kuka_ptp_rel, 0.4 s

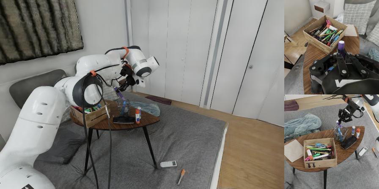R joints -2 40 -14 -63 54 78 58, 690 84 208, -13 76 -64, 95 27 13, 11. Camera -95 -448 597, 83 37 -41, 40 -92 -1

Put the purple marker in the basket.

PTP_REL {A1 -1.45, A2 1.27, A3 -0.03, A4 1.55, A5 1.32, A6 -1.18, A7 3.64}
GRIP(0.3)
